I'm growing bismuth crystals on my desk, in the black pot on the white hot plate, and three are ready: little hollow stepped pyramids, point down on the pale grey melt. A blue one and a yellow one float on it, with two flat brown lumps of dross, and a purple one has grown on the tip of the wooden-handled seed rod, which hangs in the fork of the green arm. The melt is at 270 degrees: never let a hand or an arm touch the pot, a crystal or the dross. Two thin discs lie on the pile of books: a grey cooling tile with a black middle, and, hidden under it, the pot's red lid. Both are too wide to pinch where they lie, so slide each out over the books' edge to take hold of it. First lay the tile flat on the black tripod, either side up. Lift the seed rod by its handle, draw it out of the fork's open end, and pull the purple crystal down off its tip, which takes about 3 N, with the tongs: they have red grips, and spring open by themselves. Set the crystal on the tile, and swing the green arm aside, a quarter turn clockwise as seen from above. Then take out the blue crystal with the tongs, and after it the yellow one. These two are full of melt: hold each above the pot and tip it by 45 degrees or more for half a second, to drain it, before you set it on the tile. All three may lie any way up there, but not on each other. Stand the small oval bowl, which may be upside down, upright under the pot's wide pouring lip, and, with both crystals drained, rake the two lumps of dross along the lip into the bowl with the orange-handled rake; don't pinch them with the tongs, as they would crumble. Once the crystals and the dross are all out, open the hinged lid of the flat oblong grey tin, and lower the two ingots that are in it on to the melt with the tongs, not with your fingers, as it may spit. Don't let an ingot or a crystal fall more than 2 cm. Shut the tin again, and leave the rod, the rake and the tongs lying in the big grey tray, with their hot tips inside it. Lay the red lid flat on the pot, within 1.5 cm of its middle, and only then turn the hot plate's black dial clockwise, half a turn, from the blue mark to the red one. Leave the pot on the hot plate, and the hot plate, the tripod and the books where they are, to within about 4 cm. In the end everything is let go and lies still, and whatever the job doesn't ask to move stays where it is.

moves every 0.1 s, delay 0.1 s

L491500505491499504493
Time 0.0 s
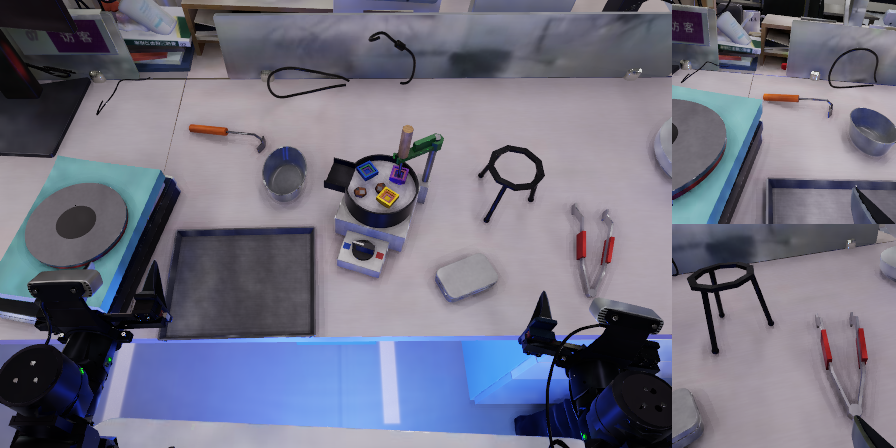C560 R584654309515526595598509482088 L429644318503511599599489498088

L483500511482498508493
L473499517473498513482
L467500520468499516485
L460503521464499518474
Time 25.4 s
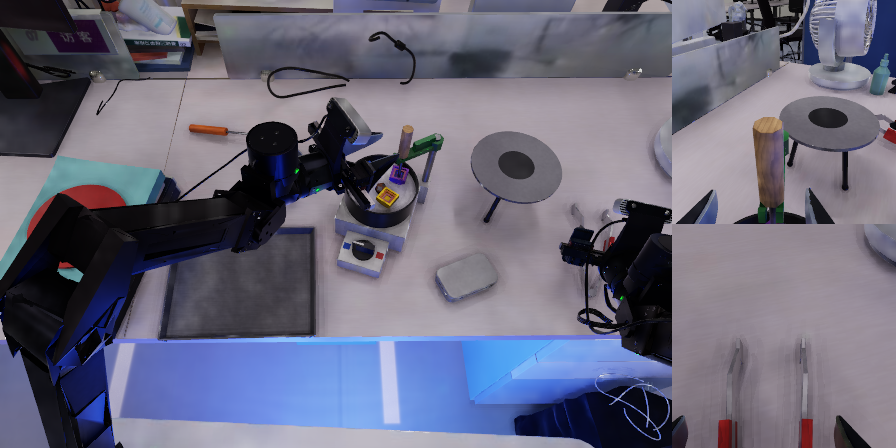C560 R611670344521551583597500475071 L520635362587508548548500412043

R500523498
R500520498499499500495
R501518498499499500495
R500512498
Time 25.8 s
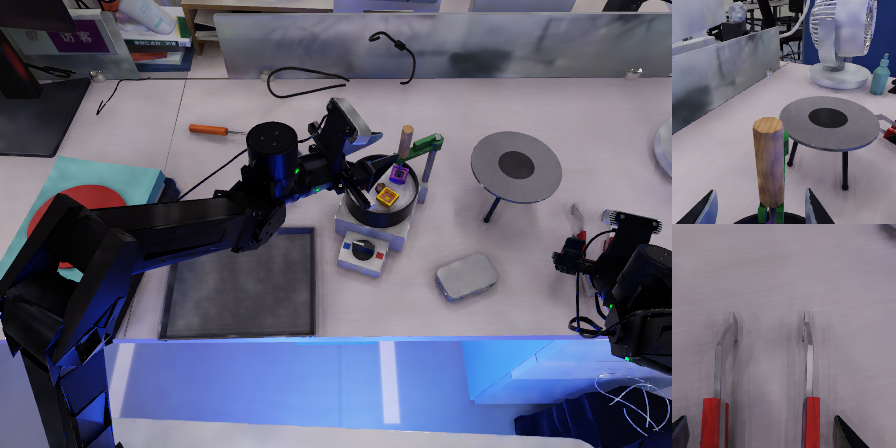C560 R611677344521551583597501475067 L520635362587508548548500412043

R499508498
R499505498499499500480
R499506498499499500480
R499506498498499500489
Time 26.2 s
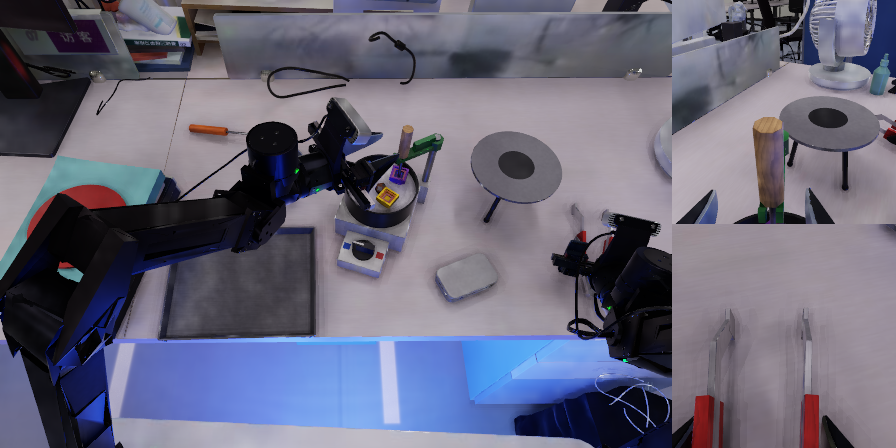C560 R611677344521550584597501475049 L520635362587508548548500412043

R499506497
R499507497
R499507497
R499498497
R499490497
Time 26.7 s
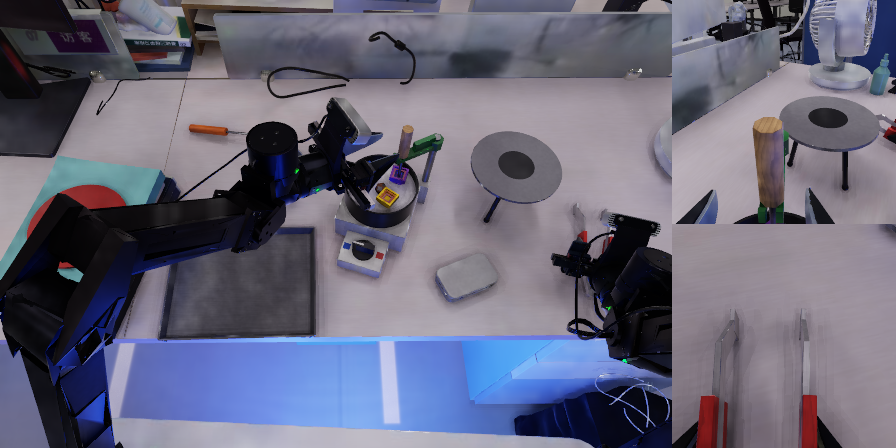C560 R611677344521551583597501475049 L520635362587508548548500412043

R499481497
R499477497
R499483497
R499491498
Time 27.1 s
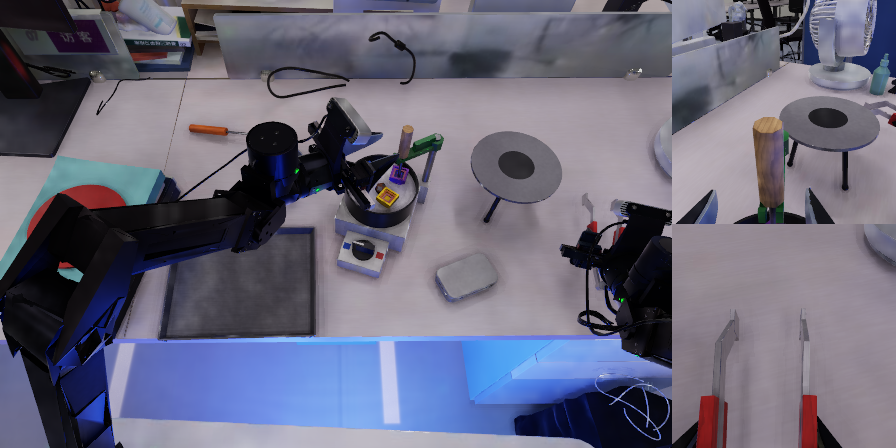C560 R611666344521550584597501475049 L520635362587508548548500412043

R499500497
R499503498
R499504499
R499504499
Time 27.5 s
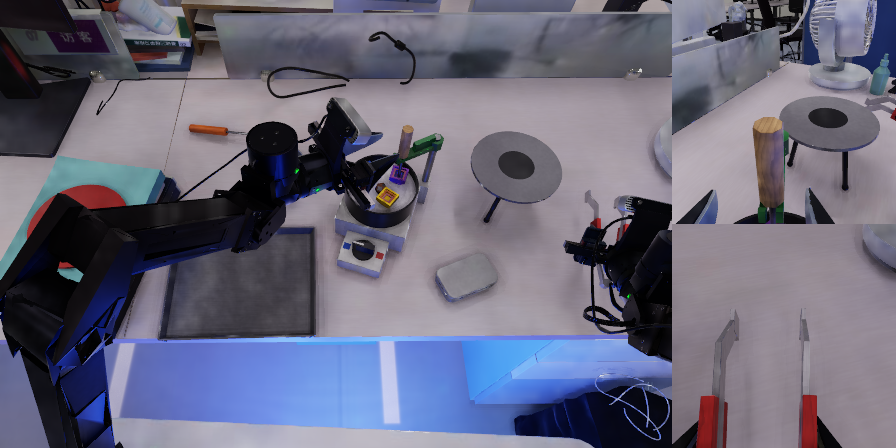C560 R611665343521551583597501475049 L520635362587508548548500412043

R499503499
R499503499
R499504499
R499504499
R500504499
R499504499
R499504500
R499504499
R500504499
R500504499
R499504499
R499504499
R499504499
R499504499
R500504499
R499504500
R500503500
R500502500
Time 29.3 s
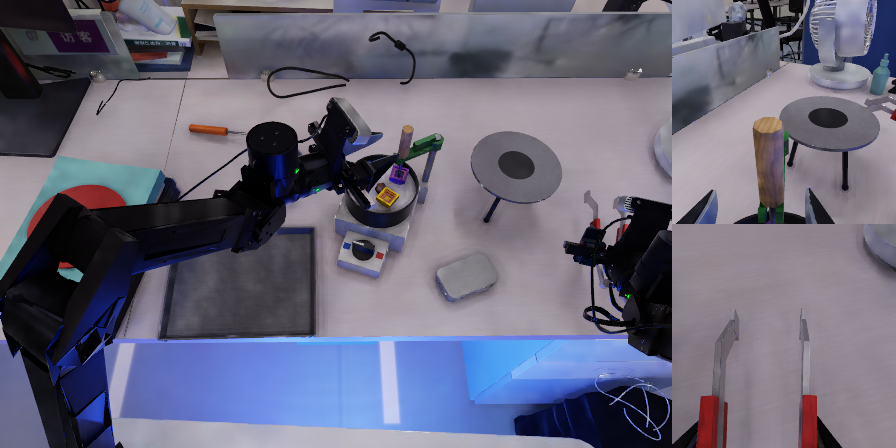C560 R611666343521552583597501476049 L520635362587508548548500412043

R500502500
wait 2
L506500503
L512500506
L516501507500500500494
L516503507499500500494
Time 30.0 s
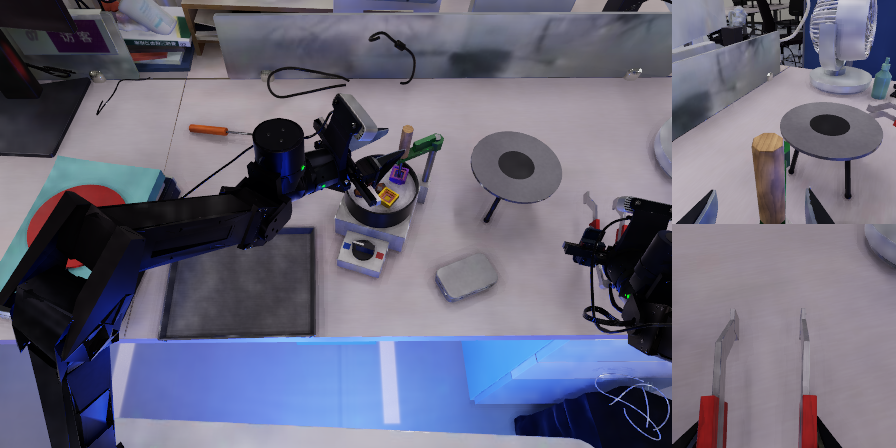C560 R611666343520552583597500476049 L525634364587506548548501412040

R490498496499496500500 L513503507499500500493
R480496492498491499500 L512503507
R466494485496484499500 L507503504
R456495480493479498500 L503503501
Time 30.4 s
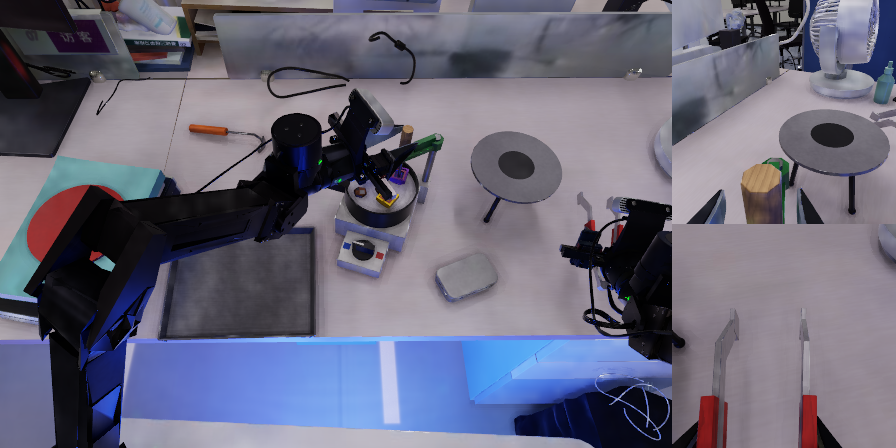C560 R605664341513553584599499485049 L528634366587506548548501412035

R450496477492477498500 L500503500499500501465
R448499475492477498500 L500502500499500501465
R448499475492477498500 L500495500499500501480
R448497476492477498500 L500489500499500501485
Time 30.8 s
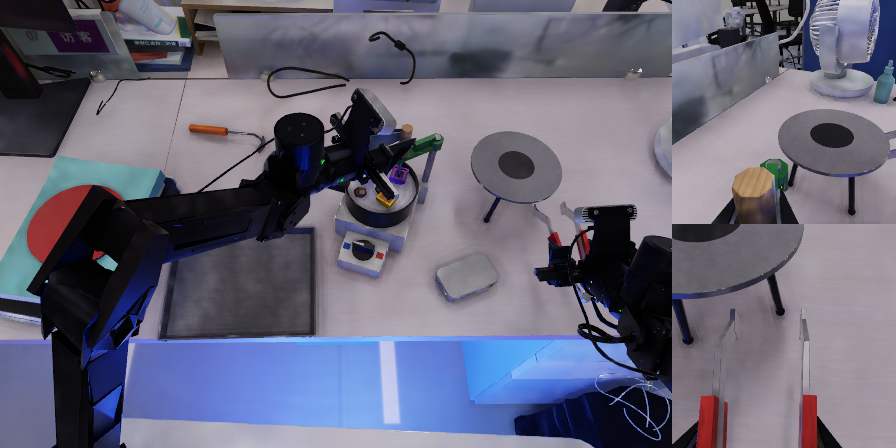C560 R583661333487561578598496519049 L528634366587508548548501412016

R449491481492478498500 L499483499499500500485
R449486485493478498500 L499477499501500500485
R451480490493480499500 L492480495
R452478493493481499500 L484487491
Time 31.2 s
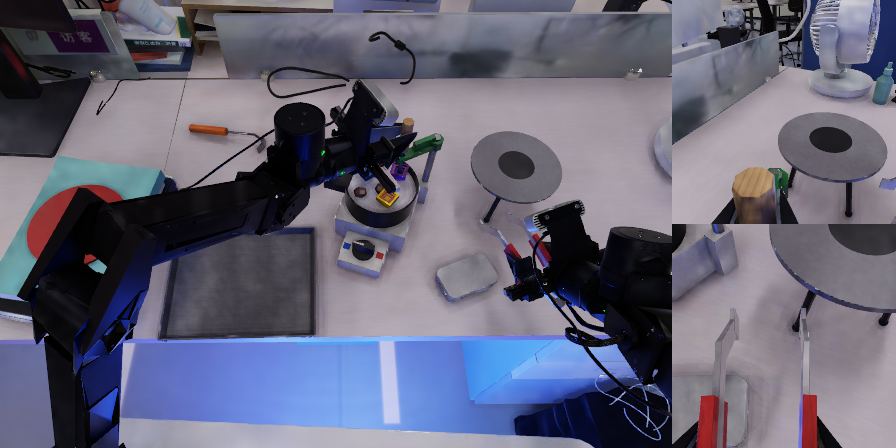C560 R564654330469567567589497545049 L527629365587508548549500413016

R454474497494483499500 L479494488
R456474498494484498500 L478495486
R458471501494485498500 L480489484502506499490
R460471502494486498500 L482484482502511499490
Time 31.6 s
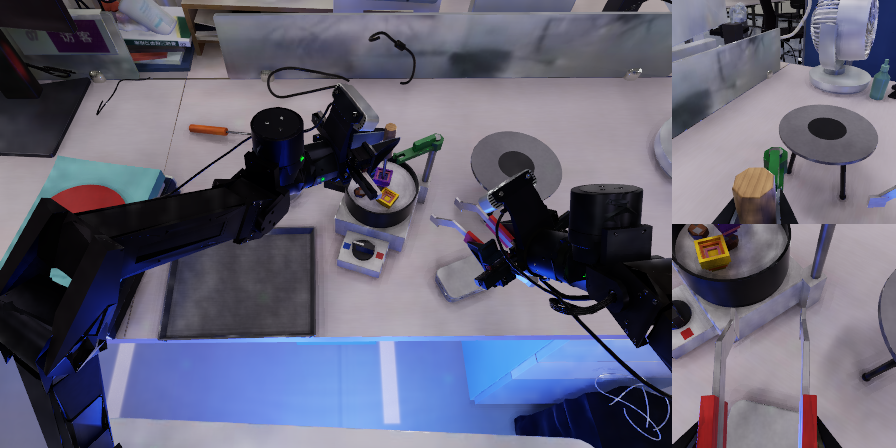C560 R547642332456571555578498563049 L519628360589509546546499411016

R463473502495488499500 L488479478502521499490
R466476501495489499500 L493476475502530500490
R475482500496492499500 L497478477501529500490
R482488499497494499500 L498483480501524501490
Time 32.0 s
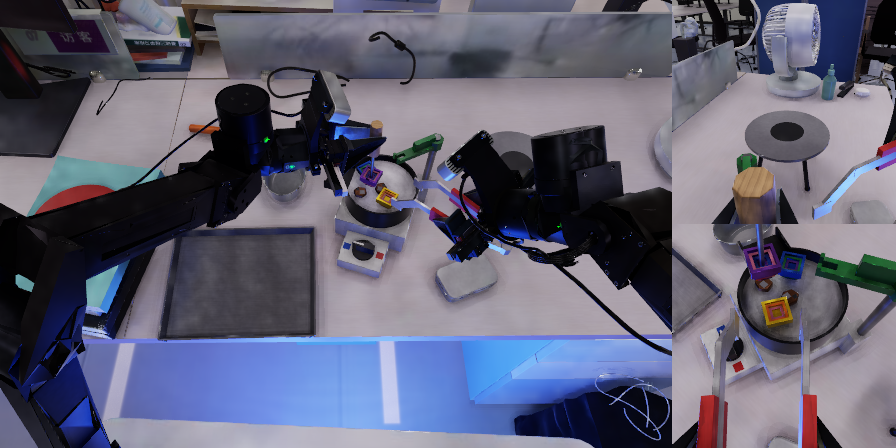C560 R535632334451573547569500573049 L515619354598506518518501402016

R491496497497497499500 L500496487499514501490
R497500497 L500501492499507501490
R500501497 L500501497
hold
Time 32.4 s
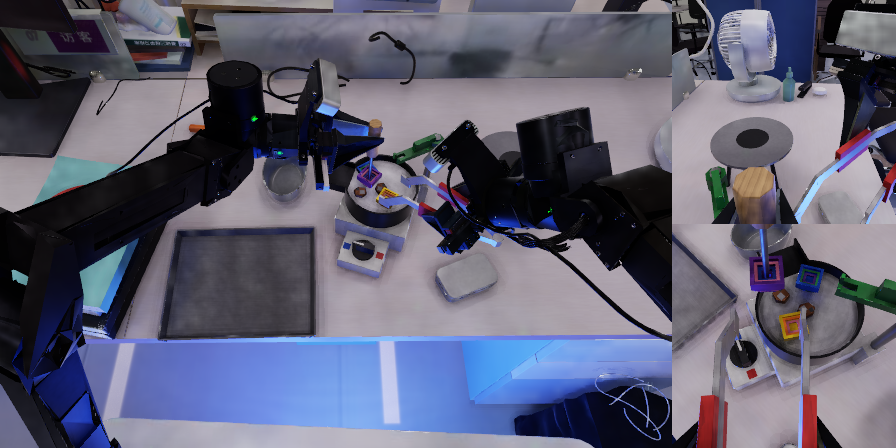C560 R534632334451575545568501573049 L515619352599508510510500400016

hold
hold
hold
hold
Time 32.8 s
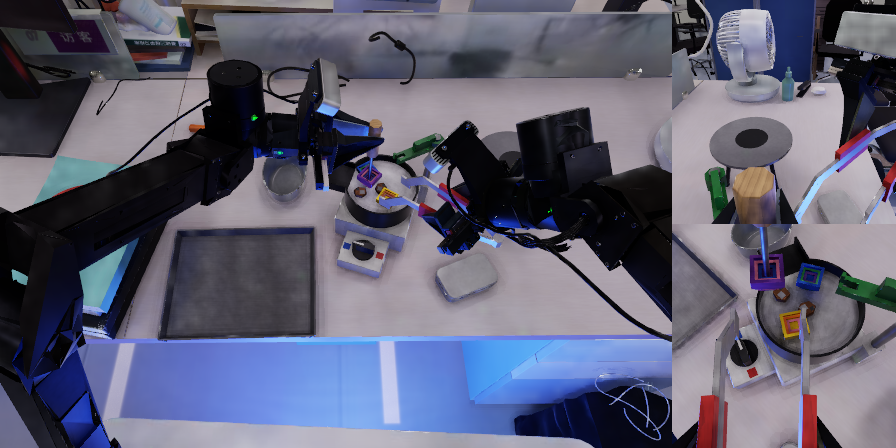C560 R534632334451575545568501573049 L515619352599508509509500400016

hold
hold
hold
R494500505501499501500
R489501510501497501500
